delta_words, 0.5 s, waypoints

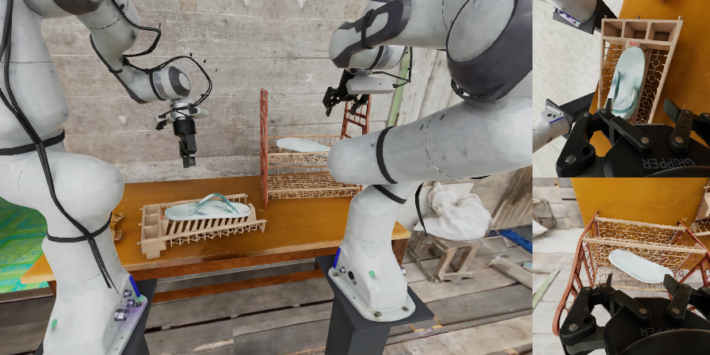R 263 138 880, -7 88 47, -98 2 -19, 88. L -273 311 803, 12 92 -38, -49 38 78, 88. Camera 535, 0 40 92, 100 0 0

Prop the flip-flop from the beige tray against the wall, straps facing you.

L right 33 down 65 near 13 tipnear 6 cw 7 tipright 4
